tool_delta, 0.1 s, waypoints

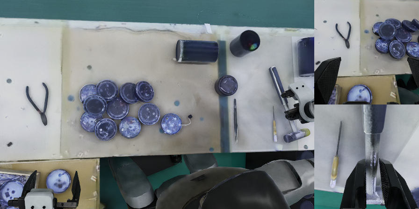R 560 839 47, 5 99 -9, 95 -1 31, 14. L -111 682 -96, 6 59 81, 100 -7 -3, 82. Camera 863, 16 98 9, 99 -16 0

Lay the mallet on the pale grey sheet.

R503501461500502499486
